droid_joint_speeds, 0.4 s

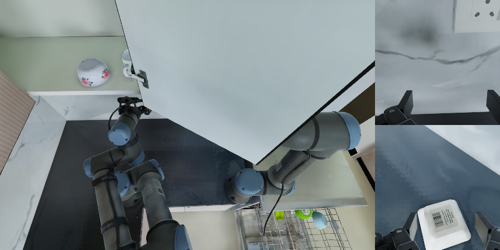R joints -91 -98 -134 -184 237 141, 344 -298 32, 48 54 -70, 75 -67 0, 72. L joints -66 -36 -150 -28 68 14, 374 221 317, 86 -2 -52, -3 -100 0, 88. Camera -196 -12 1069, 50 -1 -86, -3 -100 0

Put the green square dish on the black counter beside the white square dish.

[-0.04, 0.06, 0.03, -0.12, -0.02, -0.04, 0.18, 0.00, 0.00, 0.00, 0.00, 0.00, 0.00, 0.00]
